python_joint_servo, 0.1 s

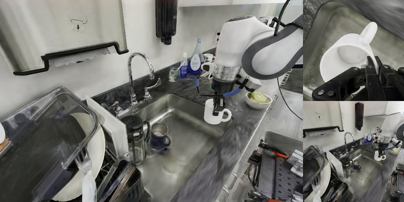R joints 10 -11 -13 -155 -9 145 -18, 403 -22 77, 0 -4 -100, -37 93 -4, 7. Camera 313 523 453, 52 -67 -53, -80 -60 -4
arm.servo_j([0.174, -0.188, -0.219, -2.712, -0.156, 2.537, -0.312])
arm.gripper.move(0.007)

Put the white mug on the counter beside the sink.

arm.servo_j([0.099, -0.267, -0.279, -2.735, -0.211, 2.492, -0.367])
arm.gripper.move(0.000)
